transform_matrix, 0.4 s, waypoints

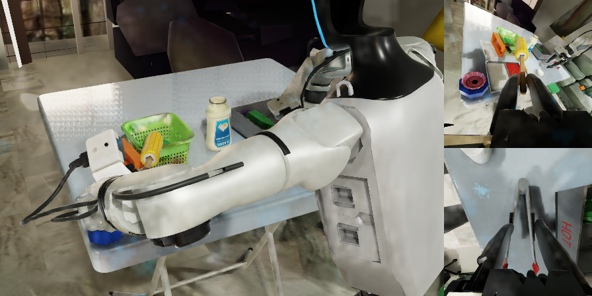R 251 -245 43, 9 15 -98, 84 -55 0, 43. L 289 161 136, 49 -80 -34, -67 -59 44, 9. Camera -261 594 571, 58 -66 -48, -75 -66 0
right matrix: 0.539 0.837 0.094 0.251 0.824 -0.547 0.148 -0.245 0.176 -0.002 -0.984 0.043; gripper: 0.043
left matrix: 0.557 -0.672 0.487 0.289 -0.012 -0.594 -0.805 0.161 0.830 0.442 -0.339 0.136; gripper: 0.009

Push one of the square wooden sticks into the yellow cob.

right matrix: 0.552 0.830 0.082 0.252 0.819 -0.558 0.131 -0.253 0.154 -0.006 -0.988 0.029; gripper: 0.041
left matrix: 0.557 -0.672 0.488 0.289 -0.013 -0.595 -0.804 0.161 0.831 0.441 -0.340 0.137; gripper: 0.000
